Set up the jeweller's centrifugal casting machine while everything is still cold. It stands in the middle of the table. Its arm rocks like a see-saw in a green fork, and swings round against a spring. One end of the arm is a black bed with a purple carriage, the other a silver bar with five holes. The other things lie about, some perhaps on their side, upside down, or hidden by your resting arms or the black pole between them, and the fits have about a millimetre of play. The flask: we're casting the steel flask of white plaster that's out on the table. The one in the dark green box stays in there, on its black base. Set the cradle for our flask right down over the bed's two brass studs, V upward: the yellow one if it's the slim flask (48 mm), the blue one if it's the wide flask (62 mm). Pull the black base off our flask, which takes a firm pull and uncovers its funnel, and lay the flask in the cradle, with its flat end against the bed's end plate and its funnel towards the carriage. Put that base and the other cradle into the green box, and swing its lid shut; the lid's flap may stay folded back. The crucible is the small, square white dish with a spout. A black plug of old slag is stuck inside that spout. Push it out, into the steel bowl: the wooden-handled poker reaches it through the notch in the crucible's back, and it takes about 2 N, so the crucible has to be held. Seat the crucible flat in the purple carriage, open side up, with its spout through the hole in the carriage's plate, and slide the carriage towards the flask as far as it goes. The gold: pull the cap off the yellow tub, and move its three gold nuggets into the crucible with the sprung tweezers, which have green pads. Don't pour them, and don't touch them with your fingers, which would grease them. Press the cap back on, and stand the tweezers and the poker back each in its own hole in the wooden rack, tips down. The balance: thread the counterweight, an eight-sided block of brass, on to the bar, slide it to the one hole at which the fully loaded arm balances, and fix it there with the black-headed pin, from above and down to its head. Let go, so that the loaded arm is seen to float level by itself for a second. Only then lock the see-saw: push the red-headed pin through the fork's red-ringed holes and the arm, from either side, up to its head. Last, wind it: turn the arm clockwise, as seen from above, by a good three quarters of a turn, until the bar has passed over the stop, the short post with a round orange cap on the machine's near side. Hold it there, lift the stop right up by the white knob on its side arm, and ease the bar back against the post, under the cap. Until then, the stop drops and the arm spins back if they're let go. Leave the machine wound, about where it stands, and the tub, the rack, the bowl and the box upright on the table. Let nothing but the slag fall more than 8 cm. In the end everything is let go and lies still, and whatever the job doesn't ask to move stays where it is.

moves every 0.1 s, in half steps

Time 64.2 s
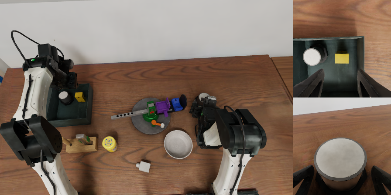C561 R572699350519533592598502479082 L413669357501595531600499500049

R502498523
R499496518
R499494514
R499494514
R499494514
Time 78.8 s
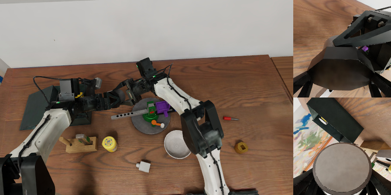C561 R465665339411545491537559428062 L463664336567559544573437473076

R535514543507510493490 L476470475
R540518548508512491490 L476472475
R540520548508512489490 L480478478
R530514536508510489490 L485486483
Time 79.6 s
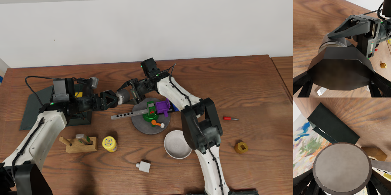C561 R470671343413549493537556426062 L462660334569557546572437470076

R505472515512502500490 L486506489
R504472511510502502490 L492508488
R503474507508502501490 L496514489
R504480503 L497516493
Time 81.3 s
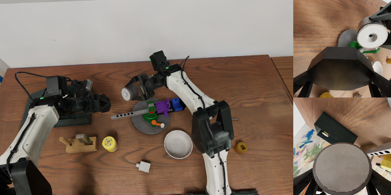C561 R481662343418558499535548420062 L453662330562569537578441479076

R571458501496516477490 L443514530500514533490
R572460505497516475490 L442514530498514532490
R578460508499516475490 L438516529496514534490
R573462510500516478490 L440516527496514532490
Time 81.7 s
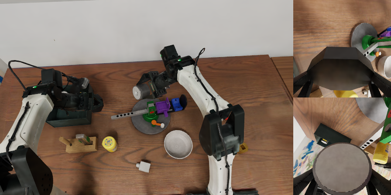C561 R494656342427568502533537413062 L444664331553580529585451479076

R578472508499514475490 L438518529496514534490
R580480505495514473490 L436520527494514533490
R575490504495512475490 L440522525494512531490
R578502507495512475490 L439522523492512531490
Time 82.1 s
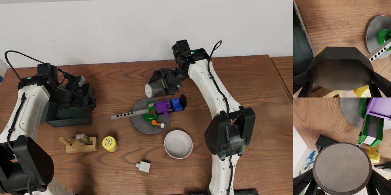C561 R506653342436577503529528409062 L436666332542588521590462478076

R583510503491512474490 L437522521490512533490
R581514501489512473490 L437522523490512531490
R583524503489512471490 L435524522490512531490
R583536501487510471490 L435524520488512532490
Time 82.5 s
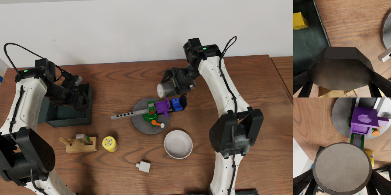C561 R519654342445583503525520405062 L427668333530594513593473476076

R586544500483510470490 L435524520488512532490
R577552500483508472490 L433526520488512532490
R564560504484506475490 L433526520486512532490
R551566499484504479490 L436526516486510530490
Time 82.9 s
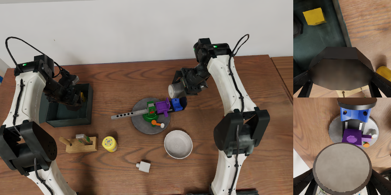C561 R529656343454589504521515403062 L418670335517598505595485473076

R537564497481502482490 L450522515492508523490
R524570492480500486490 L457520512492508521490
R514576490482498488490 L461516513492508519490
R508576487481498490490 L465518514493508517490
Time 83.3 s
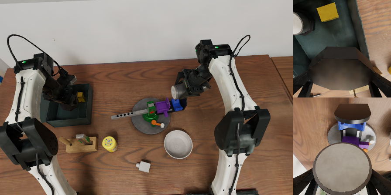C561 R532659343457590503520513403062 L413671335508600501595493471076

R506572489483498491490 L467520512491506515490
R504566489483498493490 L470520511491506515490
R504564489483498493490 L469518513493506513490
R502564488485498493490 L471518513493506513490
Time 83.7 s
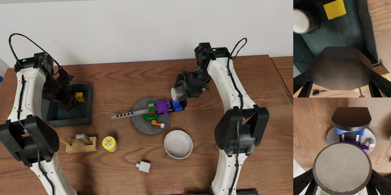C561 R532662343457590502520512403062 L410672336503600497595496469076

R502562488485498493490 L473518511494504511490
R503556486483498493490 L480518510494504509490
R505548487485498493490 L486518510497504507490
R504546489485498493490 L490516510497504506490
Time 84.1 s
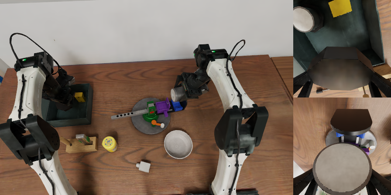C561 R532664343457590502520511403062 L408672336500600496595499469076

R504546489485498493490 L492516509
R502546488485498493490 L492514509
R502546488485498493490 L494514511
R504542489487498493490 L495514507
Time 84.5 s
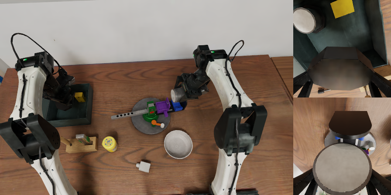C561 R533666343458591500520509402062 L407673337499600495595500468076

R504534489489498494490 L497508504
R503516494494498497490
R500504498
hold
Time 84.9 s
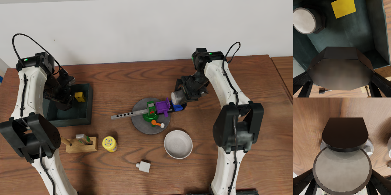C561 R533670342460592497521506402062 L407674337498600495594500467076

hold
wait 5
R496510499 L502530500
R496524497498500500490 L502560500
R496526497 L504568491496498497490
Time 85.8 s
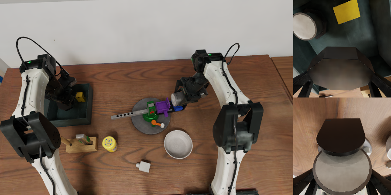C561 R533672341460592495521504402062 L406680338497600496594501467076

R496530501500498498490 L505568483494498497490
R495534503 L504562489
R496532501 L507550487
R502524500 L507544487
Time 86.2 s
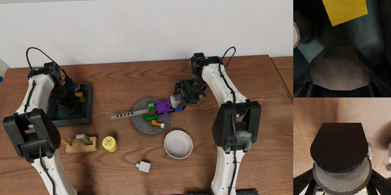C561 R533676341461592494522503402062 L406689338498600495594501467076

R507518505 L506540489
R511514508 L505540487
R513512508 L507538485
R513512508 L507532487
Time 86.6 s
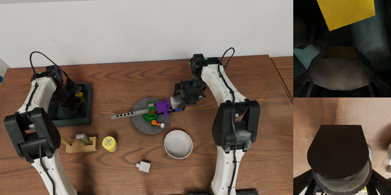C561 R533677341461592494523503403062 L406694338497600497594501467076

R513510508 L507532487494498497490
R515510509 L505532487494498497490
R517510509 L505534487494498497490
R519510510 L507534485494500497490
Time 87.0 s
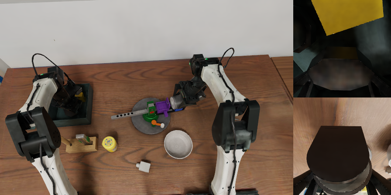C561 R533678341461592493524503403062 L406697338497600496594501467076

R519510510 L507534485
R517508509 L507528485
R515508509 L507522485
R513508508 L507516487
